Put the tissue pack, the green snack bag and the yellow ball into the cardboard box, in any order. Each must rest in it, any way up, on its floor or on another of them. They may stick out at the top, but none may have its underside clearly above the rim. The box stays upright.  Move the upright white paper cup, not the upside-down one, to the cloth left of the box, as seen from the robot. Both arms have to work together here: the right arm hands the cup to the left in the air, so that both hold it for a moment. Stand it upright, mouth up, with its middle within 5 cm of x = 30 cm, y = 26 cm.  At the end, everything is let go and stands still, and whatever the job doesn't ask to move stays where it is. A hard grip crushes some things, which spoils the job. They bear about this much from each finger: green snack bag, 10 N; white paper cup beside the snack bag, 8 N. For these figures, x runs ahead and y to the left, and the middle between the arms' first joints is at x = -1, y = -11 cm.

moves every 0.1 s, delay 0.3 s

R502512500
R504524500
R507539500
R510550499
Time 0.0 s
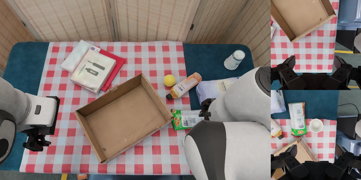C566 R556642279501600499501499400085e559558161 L435642279502600499501499400085e434558161

R511551499500499500500
R513552499
R514552499
R514549499
R514550499
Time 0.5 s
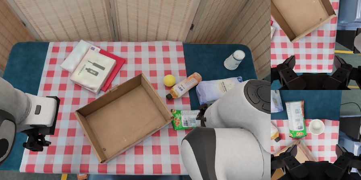C566 R557654279500600500500500400085e559556164 L435642279502600499501499400085e434558161

R514549499499498499500
R514547500
R512536500
R511532500
R510528500
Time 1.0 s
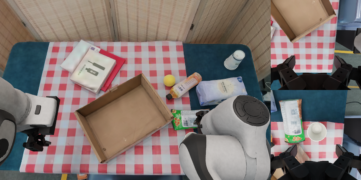C566 R560672278499600501500501400085e559553173 L435642279502600499501499400085e434558161

R510526500
R510524499500498499500
R510521499
R509519499
R508517498
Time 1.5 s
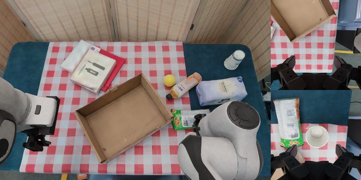C566 R562681279499600500501500400085e559551182 L435642279502600499501499400085e434558161

R508517498
R508517498
R508515498
R508512498
R507509499
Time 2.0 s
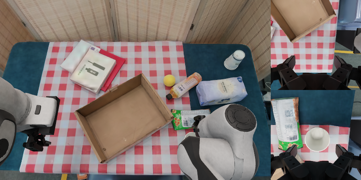C566 R563685279499600501501501400085e559550186 L435642279502600499501499400085e434558161

R507507499
R507506499
R506505498
R504504499
R501502499
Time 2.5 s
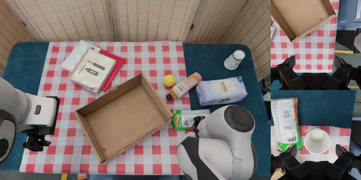C566 R564687279500600500502500400085e559550189 L435642279502600499501499400085e434558161

hold
hold
hold
hold
R499508500
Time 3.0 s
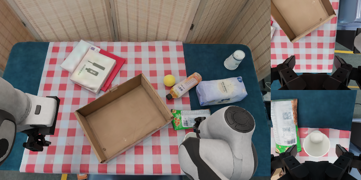C566 R565688278500600500502500400085e560550190 L435642279502600499501499400085e434558161

R499516500
R499526499
R499530498
R499530499
R499522500
R498518501
R498514502
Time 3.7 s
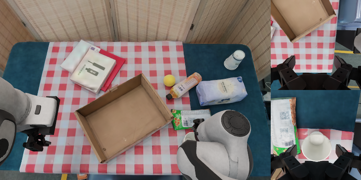C566 R565694278500600501502501400085e560550196 L435642279502600499501499400085e434558161

R498512503
R498512503
R498512503
R498512503
R498512503
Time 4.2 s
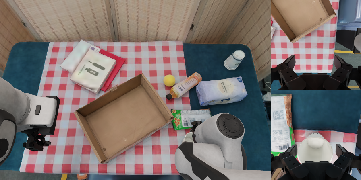C566 R565701277500600501502501400085e560550205 L435642279502600499501499400085e434558161

R498509503
R498506503
R498503504
R498501504
R498500504
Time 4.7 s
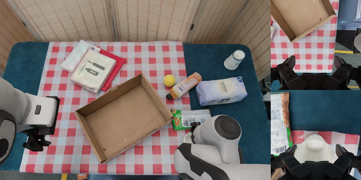C566 R565704277501600500502500400085e560551209 L435642279502600499501499400085e434558161

R497500503
R498500502
R498500500
hold
hold
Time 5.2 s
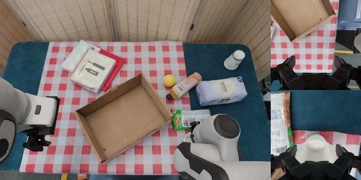C566 R565704278501600500503500400085e560551211 L435642279502600499501499400085e434558161

hold
hold
hold
R500500499499499500481
R500500499499499500481
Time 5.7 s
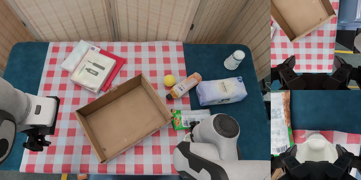C566 R564705278500600500502500400085e560551211 L435642279502600499501499400085e434558161

R500500499499499500484
R500500499499499500493
hold
hold
hold
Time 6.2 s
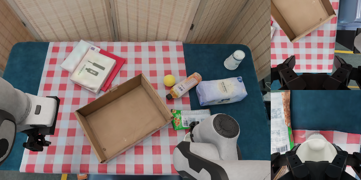C566 R564705278500600500503500400066e560551211 L435642279502600499501499400085e434558161

hold
hold
hold
hold
hold
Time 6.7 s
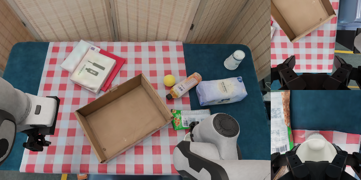C566 R564705278500600499503499400065e560551209 L435642279502600499501499400085e434558161

hold
R500487500
R500475500
R500454501
R500437501
R501425501503500500500
R501420499504500499500
R501425497504500499500
R502432495504500499500
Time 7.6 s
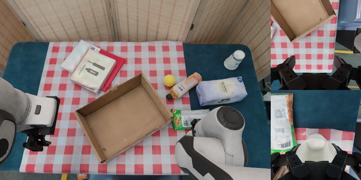C566 R564695279500600496503496400065e560550200 L435642279502600499501499400085e434558161

R502454495503500499500
R502474495
R502490496
R503499496
R503501497
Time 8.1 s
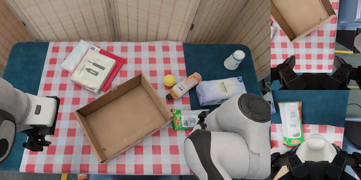C566 R564670279499600499503499400065e559553175 L435642279502600499501499400085e434558161

R503501497
R503501498
R503501498
R503500499
R503500499
R503499500
R503499500
